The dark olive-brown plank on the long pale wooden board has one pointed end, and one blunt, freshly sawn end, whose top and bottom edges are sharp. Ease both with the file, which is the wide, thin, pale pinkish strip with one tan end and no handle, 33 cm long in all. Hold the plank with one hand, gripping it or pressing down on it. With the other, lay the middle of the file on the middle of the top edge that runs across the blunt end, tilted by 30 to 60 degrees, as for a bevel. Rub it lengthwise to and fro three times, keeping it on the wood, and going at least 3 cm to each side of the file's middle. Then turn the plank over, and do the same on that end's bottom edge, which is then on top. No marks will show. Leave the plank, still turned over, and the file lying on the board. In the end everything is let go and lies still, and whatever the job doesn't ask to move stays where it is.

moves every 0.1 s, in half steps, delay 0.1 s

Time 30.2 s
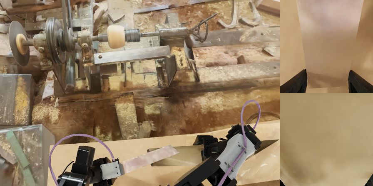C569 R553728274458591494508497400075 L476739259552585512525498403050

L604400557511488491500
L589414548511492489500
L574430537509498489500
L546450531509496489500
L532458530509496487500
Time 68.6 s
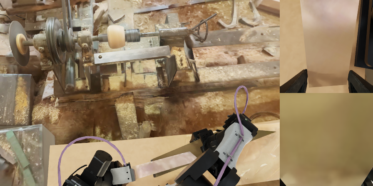C569 R553728277460591485536500407075 L485730255558581511522497402050

R496498498 L547462519500492500500
R494498500 L558446526504494498500
R494496500 L554444526506498496500
R494496500 L546450523508500495500
R494498500 L517474509506504494500
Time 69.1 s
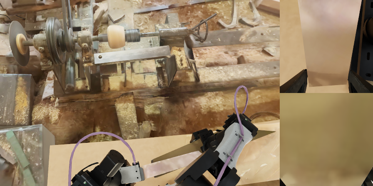C569 R553728277461591484537500407075 L494726255556583507520495402050

R494498498 L494494498506510494500
R494498498 L469514488506514494500
R494498498 L448532474506518494500
R494498498 L442542466502520496500
R496498498 L438548464500518498500
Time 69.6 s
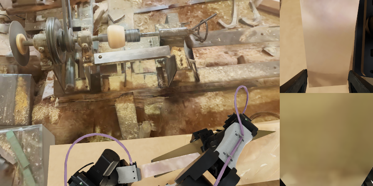C569 R553728277461591485537500407075 L488728255559580510518499402050

R496498498 L436550463500516500500
R496500498 L442546466500514500500
L448542472496504502500
L453538481492494503500
L480518495488484503500
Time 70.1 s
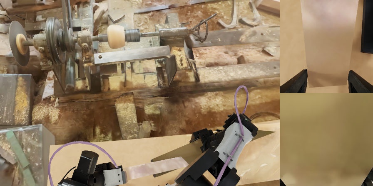C569 R552727277460590485536500407075 L476736255558580514521502402050

L506498502486478503500
L547466511488482501500
L572440525494482502500
L590420532500488500500
L594414537502490498500
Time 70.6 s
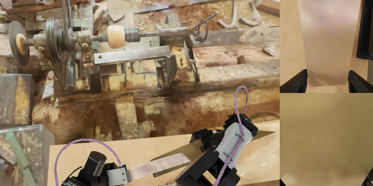C569 R552727277460590484536500407075 L485732254557582509521497402050

L574430529502494496500
L557444522504498496500
L522474508504504496500
L496492496506510494500
L469514486506514494500
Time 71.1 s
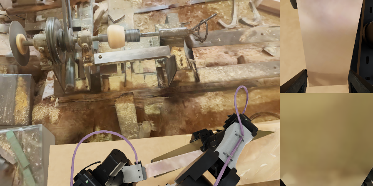C569 R552727277460590484537500407075 L494725256557582507519496402050

L448532474506518494500
L442540468502520496500
L440546464500518498500
L438548466500516498500
L444546466500514498500
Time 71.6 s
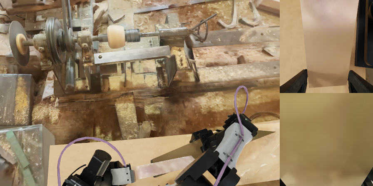C569 R552727277460590484536500407075 L483732255560580511517500401050

L448542472496504502500
L455536481492494503500
L480516495488484503500
L506496504486478503500
L547466511490482501500
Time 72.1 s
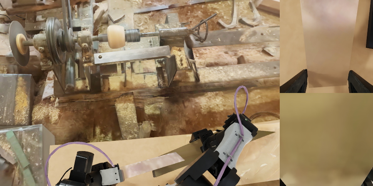C569 R552728277460590485536500407075 L476737255558581514524499403050

L572440525494482500500
L590420532500488498500
L594414537502490498500
L576430529502494498500
L559442522504500496500
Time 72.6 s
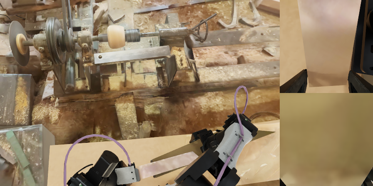C569 R552727277460590484537500407075 L492726255557582508520496402050

L522472508504504496500
L494492498506510494500
L467514486506514494500
L448534474506518494500
L442542466502520498500
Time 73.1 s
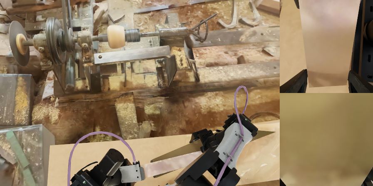C569 R552727277460590484537500407075 L491726256559580509518498402050

L438548464500518500500
L436550465500516500500
L440548466498512500500
L448542472494504502500
L453536481492494503500
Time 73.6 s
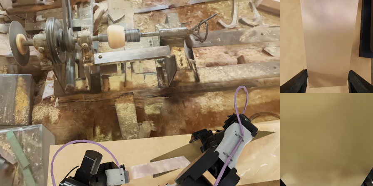C569 R552727277460590484536500407075 L478735255559580512519501402050

L480516495490484503500
L506498502488478503500
L547466511490482501500
L572442525494482500500
L590420532500488498500
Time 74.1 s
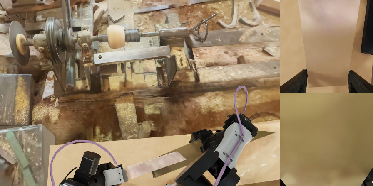C569 R552727277460590484536500407075 L481735254557582511523497403050

L594414537502492498500
L576428529504496496500
L559442522504500496500
L533464516
L519472513506498496500
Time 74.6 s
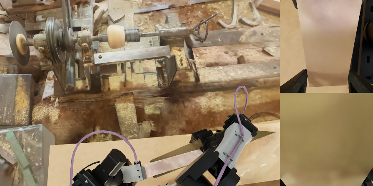C569 R552728277460590484537500407075 L495725256556582507519495402050

L511478513506496496500
L511480513506498496500
L509480515506498496500
L509480515506498496500
L509482513506498496500
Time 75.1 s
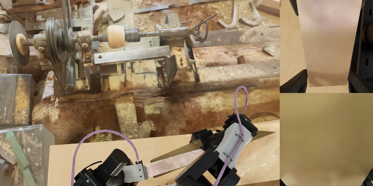C569 R552728277460590484537500407075 L495724256557582508520495402050

L507486509
L504494504
L502496504
hold
hold
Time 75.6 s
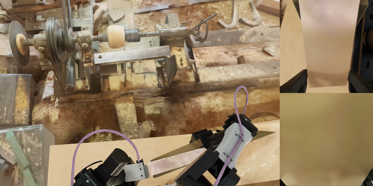C569 R552728277460590484536500407075 L496722257557581510521497402050

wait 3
L500500500500500500490
hold
L496502494498502502490
L495506488498506502490
L473500480496506504490
L454496473494508504490
L442492466492512503490
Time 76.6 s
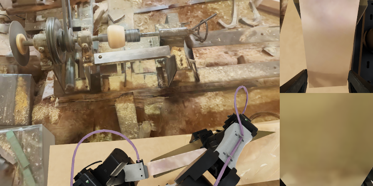C569 R552728277460590484536500407075 L494721257557582511521498402049

L445490456490516503490
L439482452490520505490
L429476453492522505490
L425482479493518510490
L428496495495516516490
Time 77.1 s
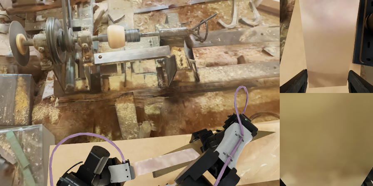C569 R552727277460590484536500407075 L481715259554582515522503403049

L437516506490516521490
L441528512486514523490
L437536514486512527490
L431538513486508531490
L425542505485508535490
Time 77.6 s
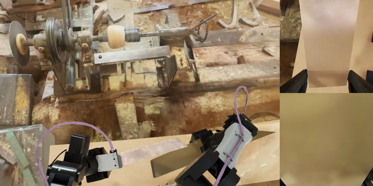C569 R552727277460590484536500407075 L468719268540591513522504403049

L422544501485508537490
R498512500502500496490 L418546494485508539490
R494526498503500492490 L416548490485506539490
R490548495505500486490 L415550484485506541490
R488566495507502480490 L413554478483504541490
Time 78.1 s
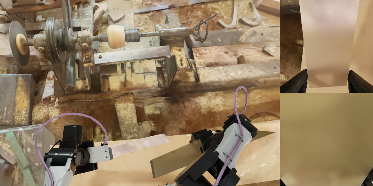C569 R552729277461591485536500407075 L452726274517598513522509403049

R490576497508502476490 L416562474481504539490
R494578500506500476490 L422566466479502537490
R502562502505500480490 L445554462480504527490
R506558504505502480490 L461554461481504519490
R508554505505502480490 L471554460481502513490
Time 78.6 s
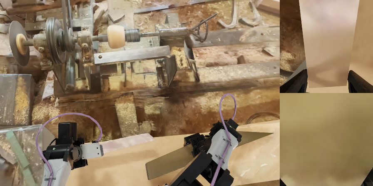C569 R548740275469594488536500407075 L439733277495599513520514403049

R508554505505500480490 L475558456479500509490
R510548505505500482490 L483552455479500507490
R510538505505500484490 L494544449478502500490
R512532505505500486490 L502540444476502498490
R512528505505500488490 L508538438474502494490
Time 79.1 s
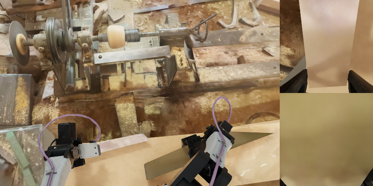C569 R548745275474596489536499407075 L435739278490599513521515403049

R512526505503500488490 L511538435472500494490
R512526505503500488490 L513538431472500492490
R512528505503500488490 L513538431472500492490
R512528503503500488490 L513534433472500492490
R512526503503500488490 L512530437474500492490
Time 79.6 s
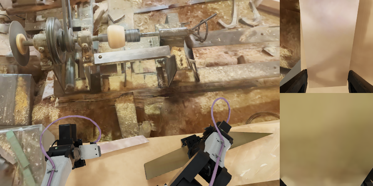C569 R548746275475596490536500407075 L435742276490599511521512403049

R512524503503500490490 L512526439474500492490
R512522503503500490490 L512524439474502492490
R512520503503500490490 L512522439474502492490
R512522503503500490490 L512522439474500492490
R512518505503500490490 L514518443476500492490
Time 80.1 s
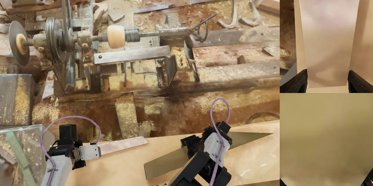C569 R548747275476597490536500407075 L435743274491599508521509403049

R512512505503500492490 L511512455482502493490
R512508507502502494490 L508506470488502495490
R512506507502502494490 L505502484494502498490
R512504507 L502498494
R512504507
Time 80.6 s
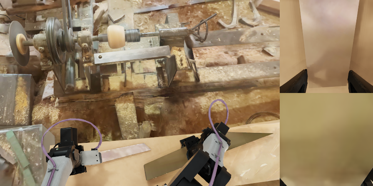C569 R548748275477597490536499407075 L436745268493600500521501402049

R512504507
R512504507
R512504507
R510504507
R509504509
R506502504500500498516 L500496502500500500516
